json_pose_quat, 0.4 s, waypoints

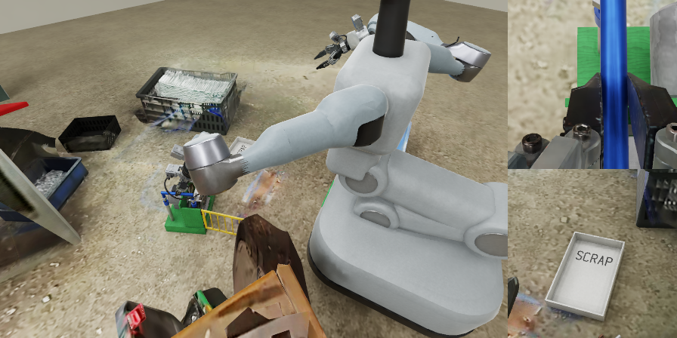R 303 -437 543, 74 33 -58, 42 -91 1, 101. L 571 311 247, 45 20 -87, 40 -92 0, 13. Camera -36 773 1090, 34 -62 -71, -88 -48 0
{"right": {"position": [0.303, -0.437, 0.543], "rotation": [0.093, -0.868, -0.191, -0.450], "gripper": 0.101}, "left": {"position": [0.571, 0.311, 0.247], "rotation": [0.054, -0.946, -0.197, -0.251], "gripper": 0.013}}

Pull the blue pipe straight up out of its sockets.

{"left": {"position": [0.571, 0.311, 0.265], "rotation": [0.053, -0.946, -0.197, -0.251], "gripper": 0.000}}
